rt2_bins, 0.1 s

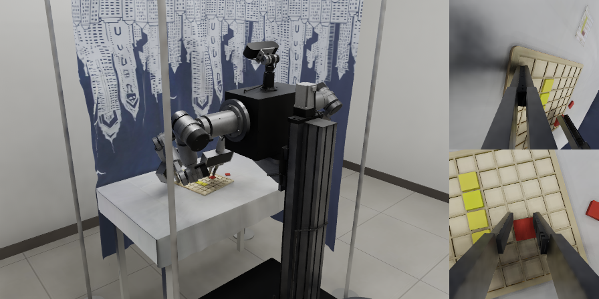R 438 -60 39, 47 -8 -88, -10 -99 3, 24. L 519 89 21, 24 -50 -83, 34 -76 55, 0. Camera -1030 1086 856, 72 -61 -34, -64 -76 0

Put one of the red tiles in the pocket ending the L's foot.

0 128 128 128 128 128 128 220 128 128 128 128 128 128 255
